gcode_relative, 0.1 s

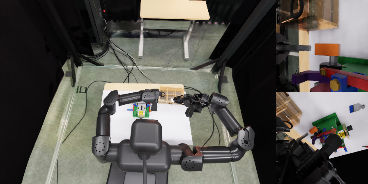R 403 -241 277, 31 71 -64, 34 55 77, 13. L 537 -89 139, 57 -2 -82, 3 100 0, 10. Camera -88 36 1337, 46 1 -89, 3 -100 1

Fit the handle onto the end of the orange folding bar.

T1 G91 G1 X0.0 Y0.0 Z0.0 A0.0 B0.0 C0.0 S12.7
T2 G91 G1 X-1.3 Y-0.3 Z-0.1 A0.0 B0.0 C0.0 S0.0
